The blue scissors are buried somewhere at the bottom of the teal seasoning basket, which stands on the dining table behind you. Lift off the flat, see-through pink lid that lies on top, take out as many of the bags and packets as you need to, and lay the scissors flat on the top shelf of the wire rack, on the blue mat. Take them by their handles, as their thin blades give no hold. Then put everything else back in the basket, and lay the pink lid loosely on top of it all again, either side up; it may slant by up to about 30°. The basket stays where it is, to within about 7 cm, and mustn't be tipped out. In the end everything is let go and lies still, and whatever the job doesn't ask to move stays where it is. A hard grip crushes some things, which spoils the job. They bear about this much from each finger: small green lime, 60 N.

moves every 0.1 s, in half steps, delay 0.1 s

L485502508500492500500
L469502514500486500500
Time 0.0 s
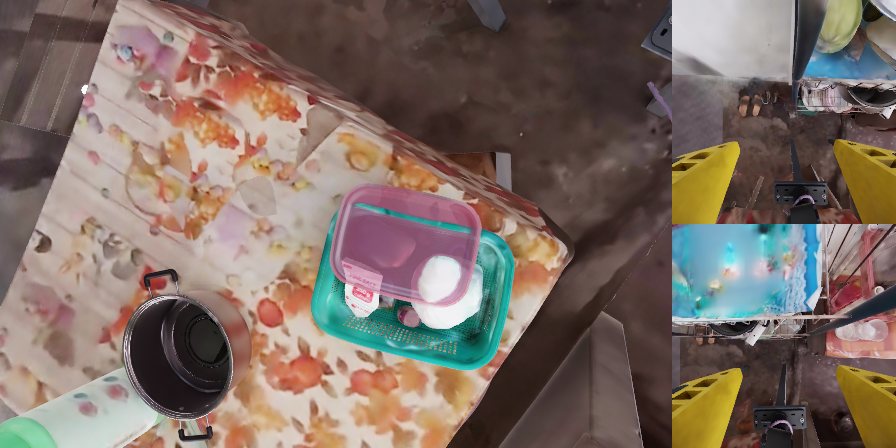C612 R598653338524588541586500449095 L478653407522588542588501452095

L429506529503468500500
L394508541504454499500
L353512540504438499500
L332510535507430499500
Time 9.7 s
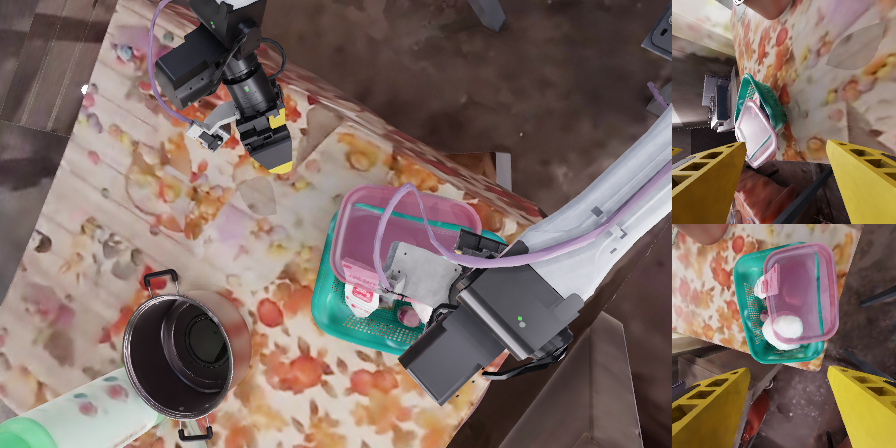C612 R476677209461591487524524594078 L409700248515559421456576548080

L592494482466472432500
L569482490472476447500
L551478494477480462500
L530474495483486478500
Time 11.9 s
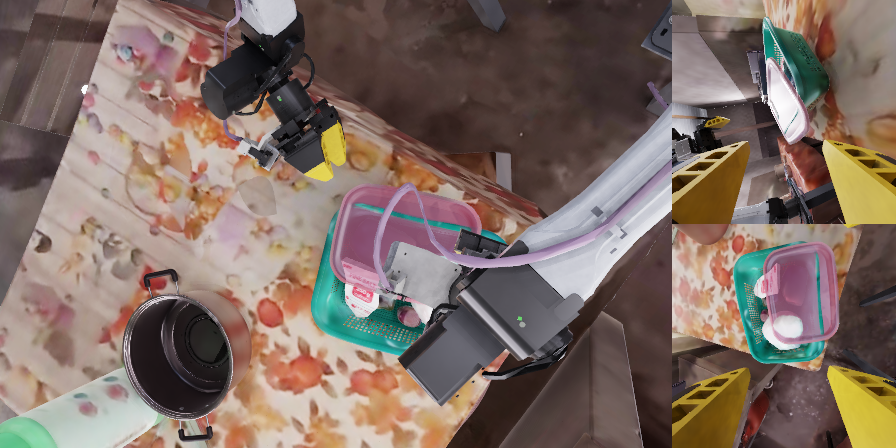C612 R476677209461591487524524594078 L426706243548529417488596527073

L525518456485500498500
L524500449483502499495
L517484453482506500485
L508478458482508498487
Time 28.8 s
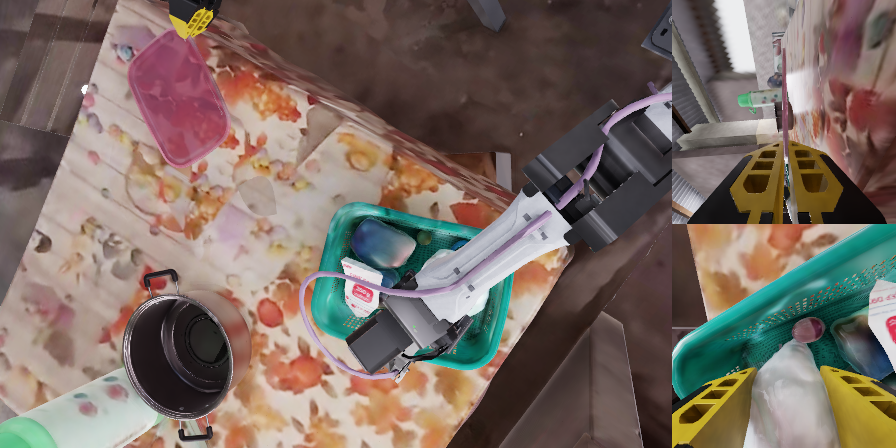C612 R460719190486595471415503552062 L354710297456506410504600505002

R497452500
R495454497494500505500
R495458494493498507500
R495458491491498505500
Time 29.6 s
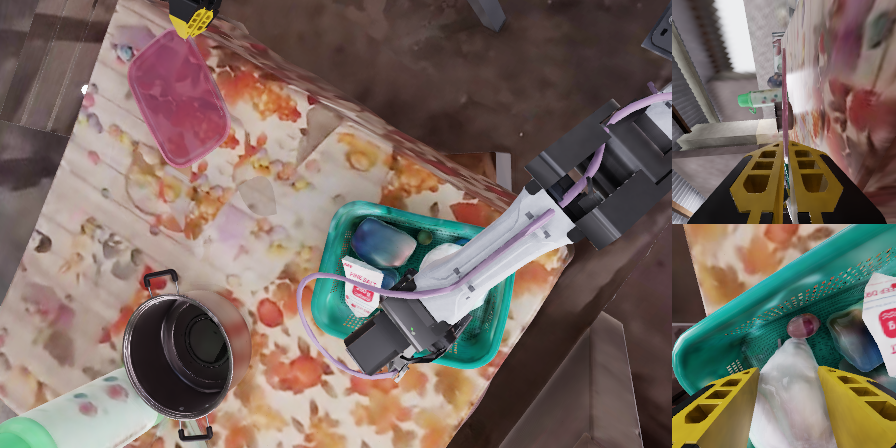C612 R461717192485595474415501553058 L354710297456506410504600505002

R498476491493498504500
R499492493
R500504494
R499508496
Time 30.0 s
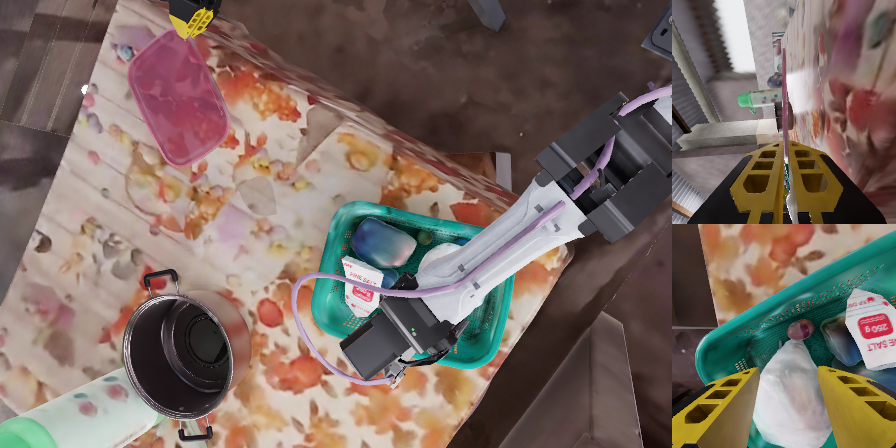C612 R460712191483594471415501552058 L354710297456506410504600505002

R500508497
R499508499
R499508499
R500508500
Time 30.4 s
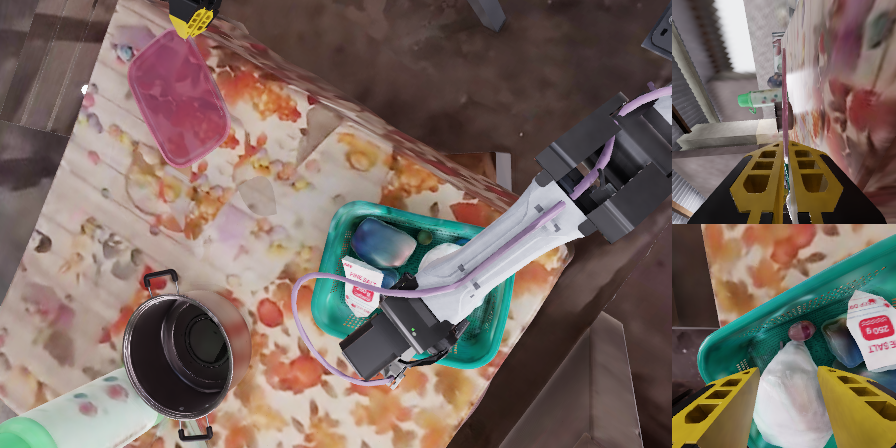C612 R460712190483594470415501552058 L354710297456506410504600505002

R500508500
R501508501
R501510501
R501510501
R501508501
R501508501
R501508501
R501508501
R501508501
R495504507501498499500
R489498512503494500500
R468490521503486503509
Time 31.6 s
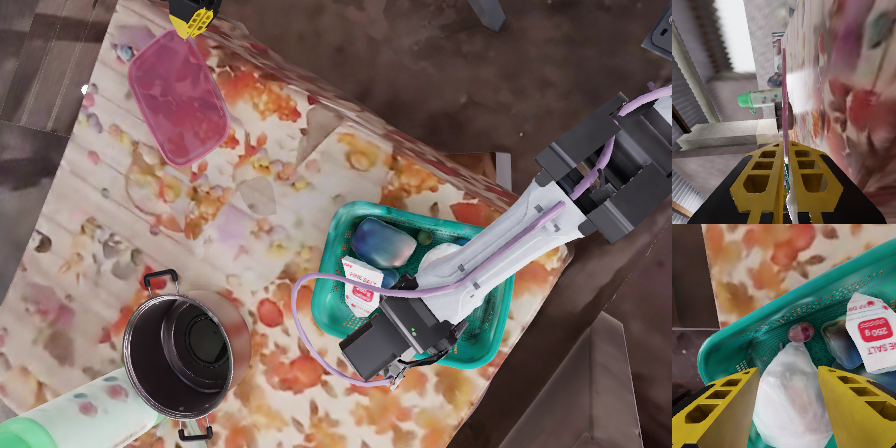C612 R460712190483594470414501551058 L354710297456506410504600505002

R446482532501480504509
R418480544498470510512
R406486554499462511507
R413496556501460513508
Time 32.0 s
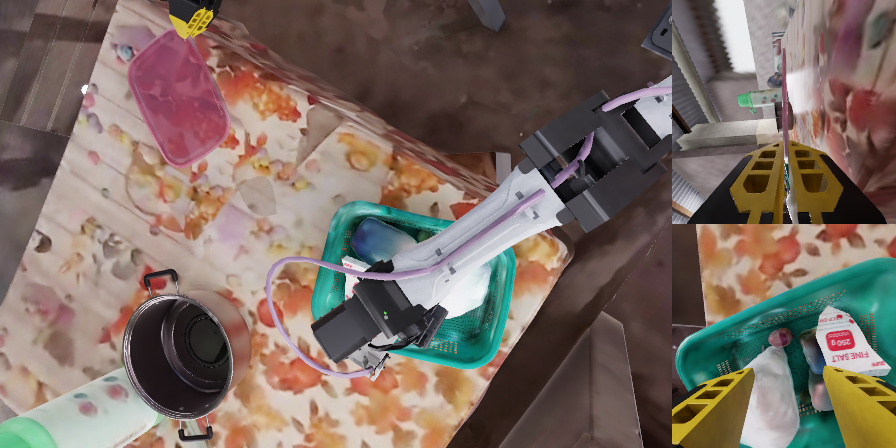C612 R447708195481592466409496542072 L354710297456506410504600505002

R426504553501458513505
R458506537502464509505
R476504524500470506500
R495500510500478503500
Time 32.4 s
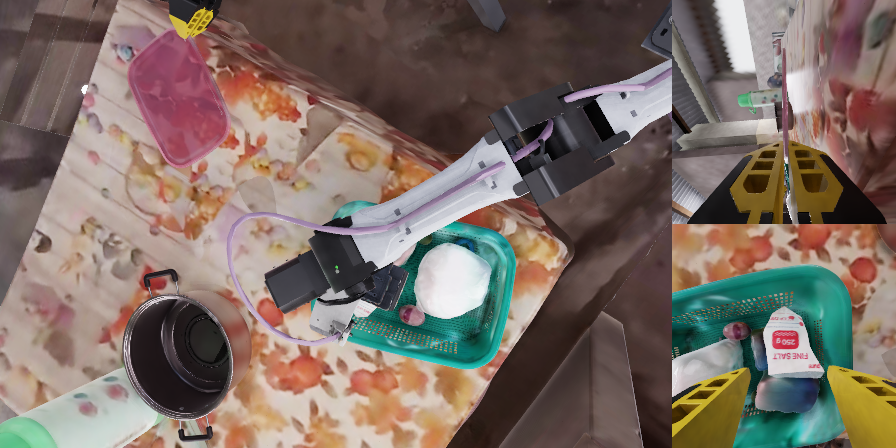C612 R435709203479591463405490530078 L354710297456506410504600505002

R504498502500486500500
R507500496500490497500
R506500497500494497500
R507502499
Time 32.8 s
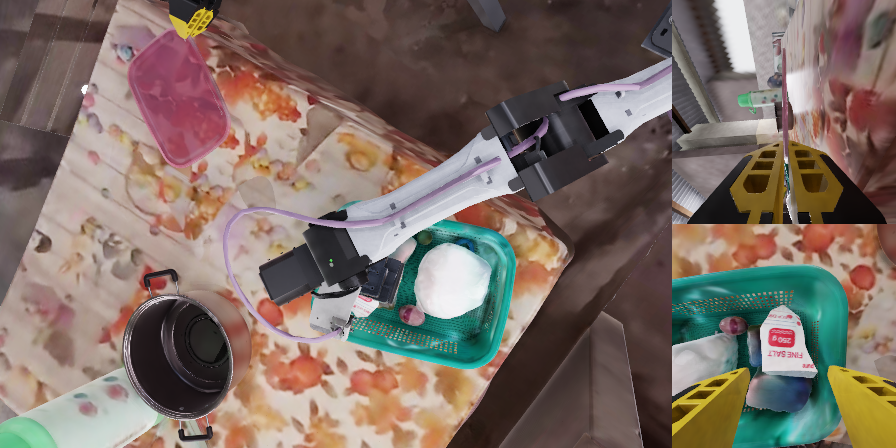C612 R434709203480590462403488523078 L354710297456506410504600505002

R508504500
R506502500
R504502499
hold
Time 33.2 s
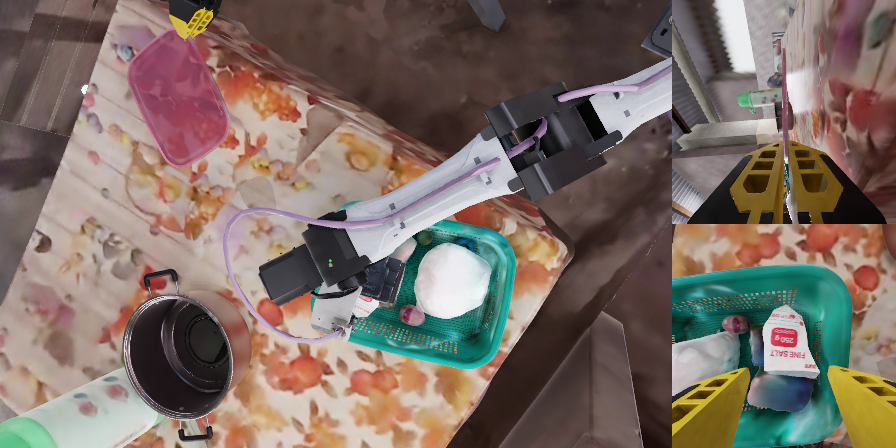C612 R435709203482591462403490522078 L354710297456506410504600505002

hold
hold
hold
R496504496496498498500
R493510493493496498500
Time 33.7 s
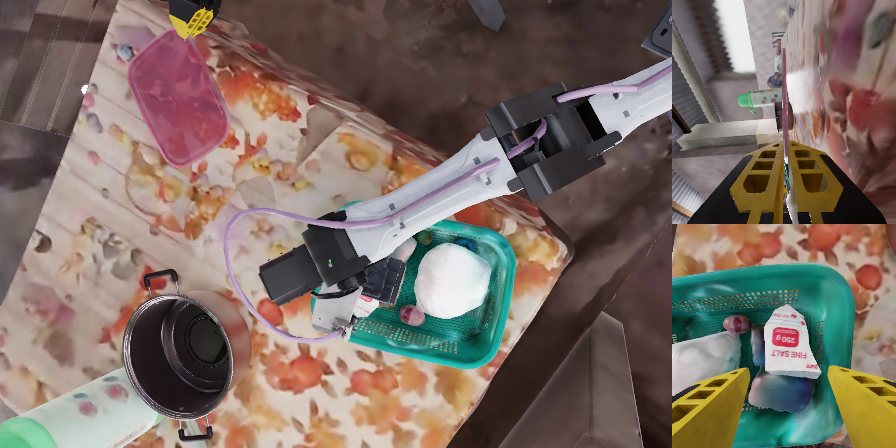C612 R435709203483591462403490521078 L354710297456506410504600505002

R489524485489492497500
R485536481485488495500
R480542478483488496500
R479540476483490496500
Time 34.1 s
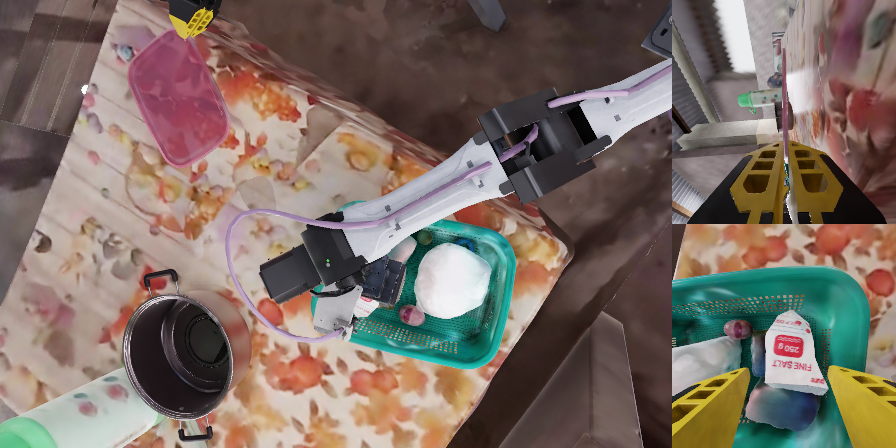C612 R434715200488589456402495517078 L354710297456506410504600505002

R483530478487492498500
R487524482490496501500
R492528491
R495534497
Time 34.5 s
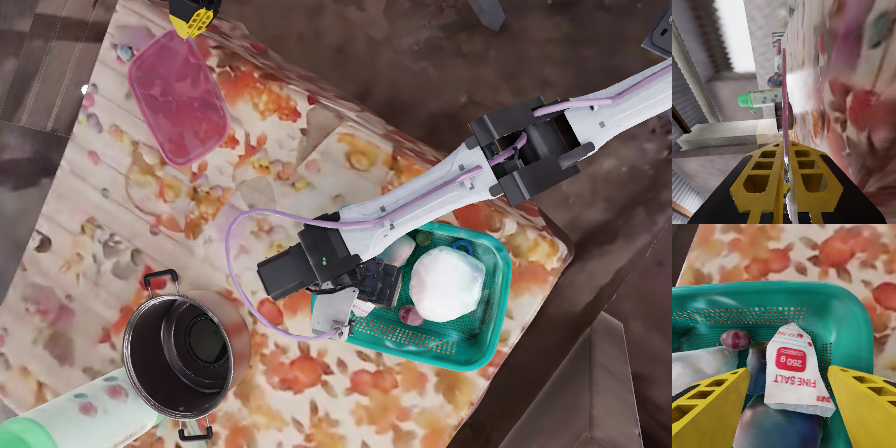C612 R433716196490586450401496514078 L354710297456506410504600505002

R494532500503502500495
R494532503503502500495
R494534503504502499492
R498532504504502499492
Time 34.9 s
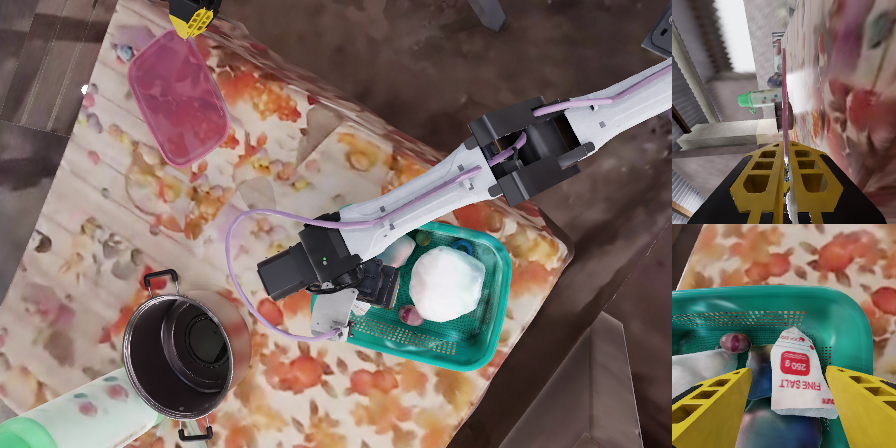C612 R432716196489585449401496514072 L354710297456506410504600505002

R498532504506502497492
R500530506506502497492
R502528509506502495492
R502526509506502495492
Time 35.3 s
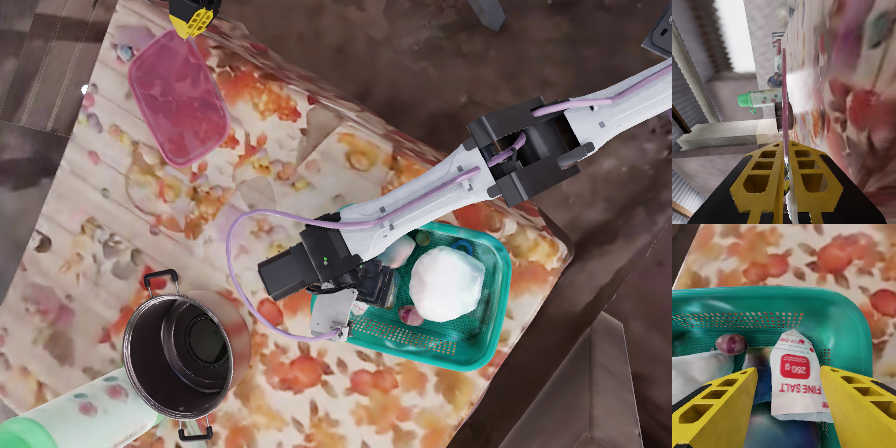C612 R432717195489585448401495513061 L354710297456506410504600505002

R501518507506502497492
R498502507504502502492
R497502508504502502494
R498502507
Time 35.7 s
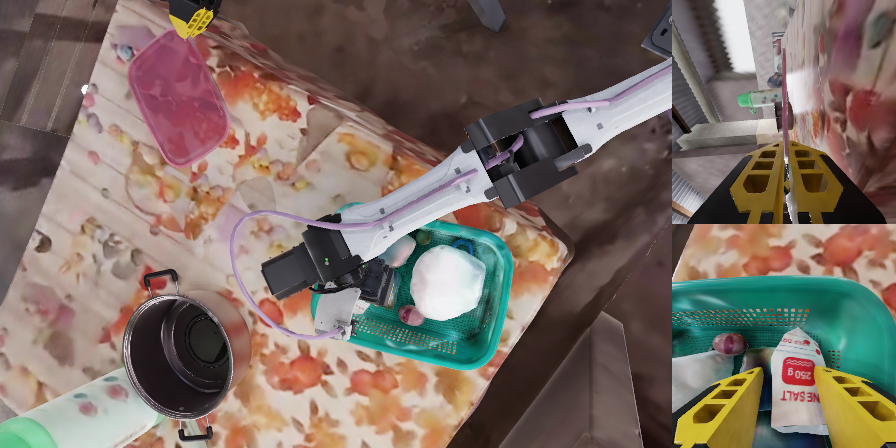C612 R432720195490585449401496513049 L354710297456506410504600505002

R500500508
R501500507
R501500507
R502496509
R501492510
R502478517503504500500
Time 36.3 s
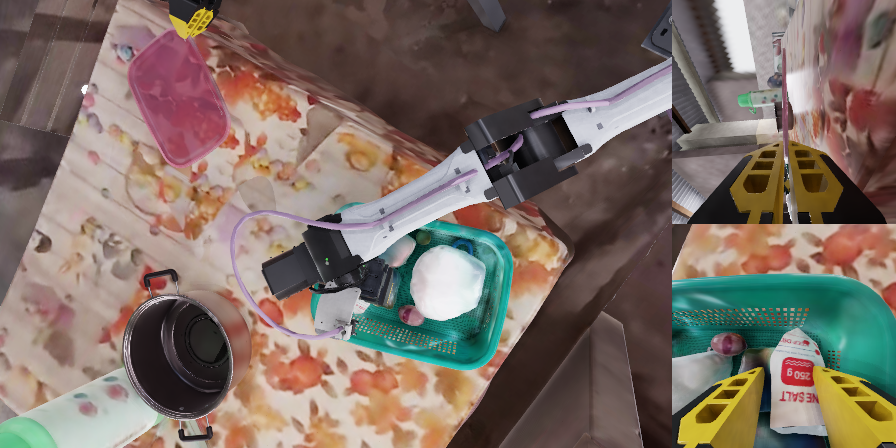C612 R432720195490585449401496513049 L354710297456506410504600505002

R503466524
R502444538503508500500
R500420551503512500500
R500406559501516501500
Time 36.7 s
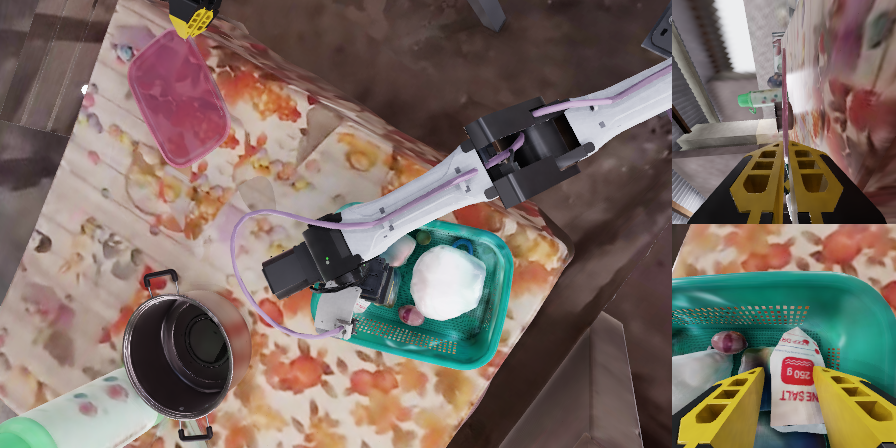C612 R433719197490586450401496514049 L354710297456506410504600505002

R498394564499520501500
R499396547494516505500
R499396523490512509500
R500406500488504511500
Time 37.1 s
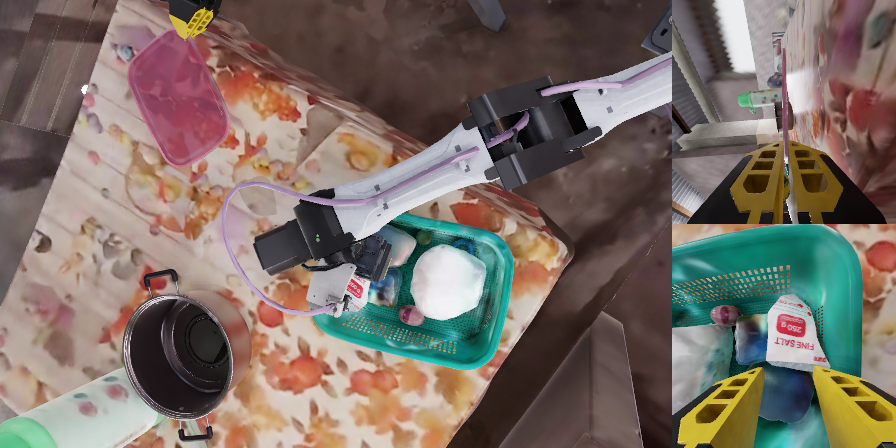C612 R433715208489590457403499523049 L354710297456506410504600505002

R498416489485502511500
R497422484485500511500
R495422483485498511500
R495422483484498512500
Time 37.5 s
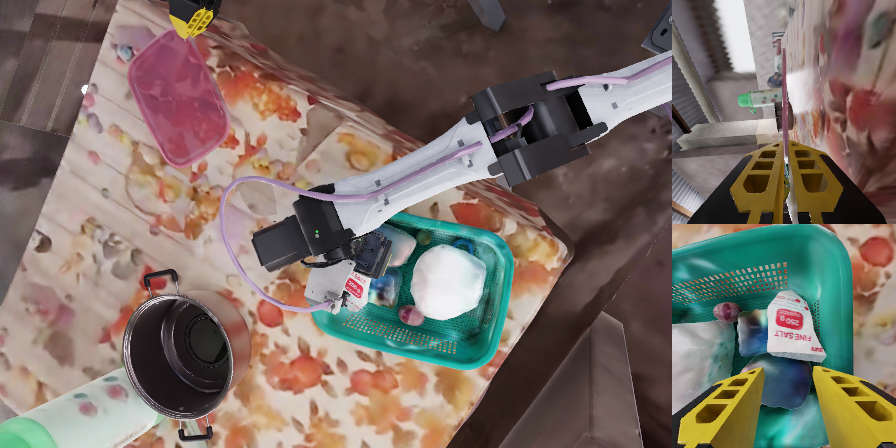C612 R433714210488590458403499525049 L354710297456506410504600505002

R494422481484498512500
R494430481484498512500
R495440483487498509500
R495462486490498507500
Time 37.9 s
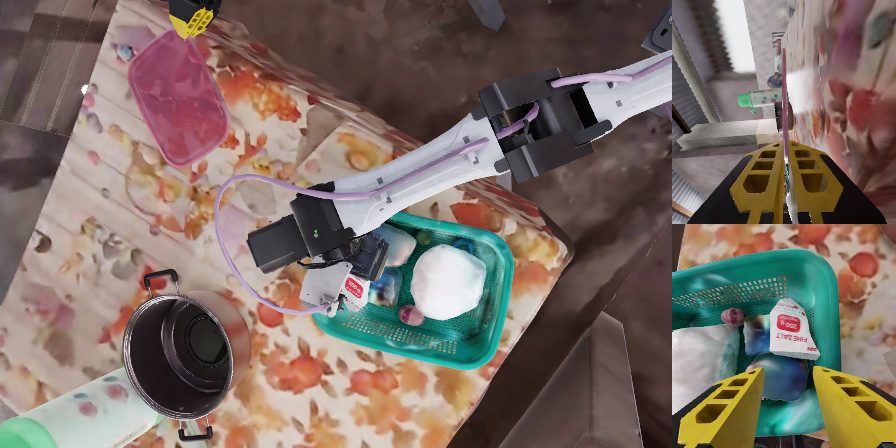C612 R433708209486588456403497525049 L354710297456506410504600505002

R496486490494498503500
R502506496
R501510499
R500512500
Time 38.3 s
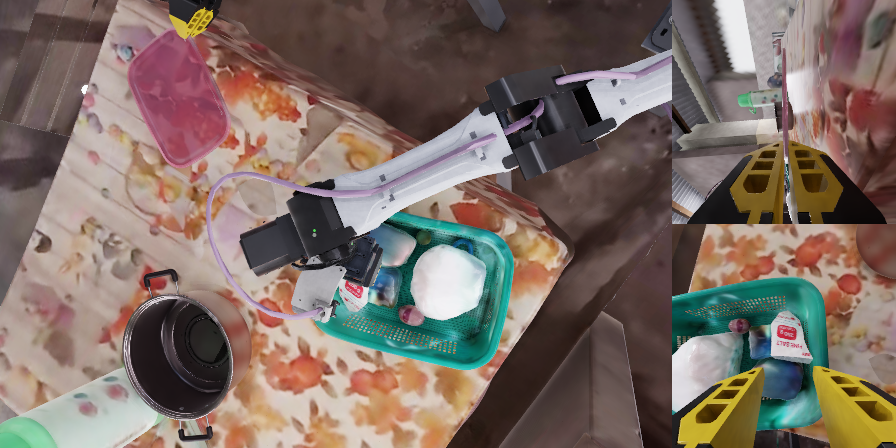C612 R432703207483586452403495525049 L354710297456506410504600505002

R500512500
R500510500
R500510500
R500510500
R500510500
R501512501
R501510501
R500512503
R501512501
R501510501
R501510501
R501512501
R501512499502508496500
R503512497502514493500
R507512493502534485500
R508510491503550479500
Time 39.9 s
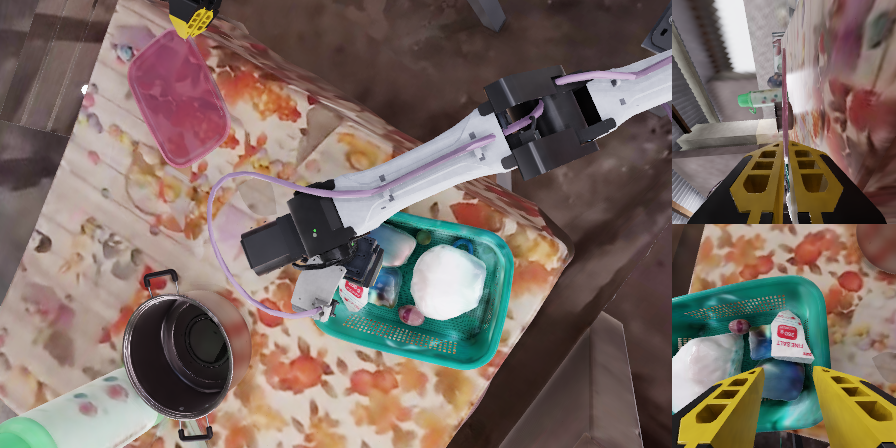C612 R432704207484586452404498528049 L354710297456506410504600505002

R514510482503568473506
R517508477503582470506
R518508478502592469507
R515504481502600472500
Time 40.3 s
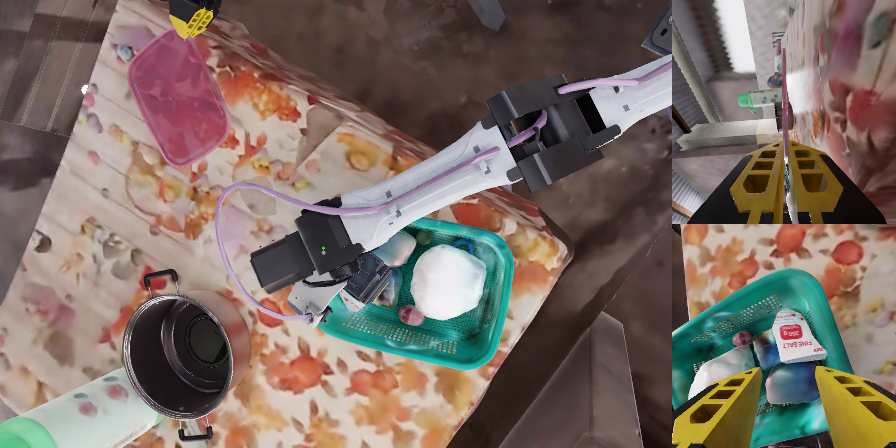C612 R435706203482590460420510559055 L354710297456506410504600505002

R515502487500604473506
R512500489500606476500
R513498491497608479505
R513496491495610483500
